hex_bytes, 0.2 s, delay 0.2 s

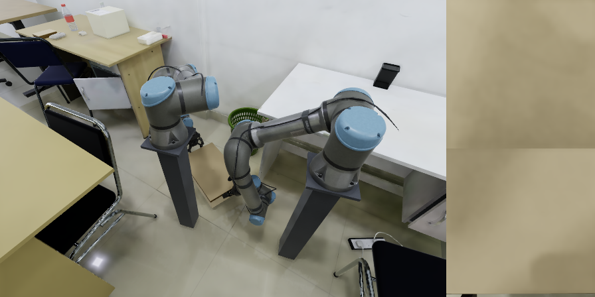R 39 1201 754, -40 86 32, 82 18 54, 88. L -201 1205 1118, 27 87 -42, -84 -1 -55, 88. Camera 1314, 0 72 70, 100 0 0

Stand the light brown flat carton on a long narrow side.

7D57C97B47897FF7F500384A7C080D82D80B852000
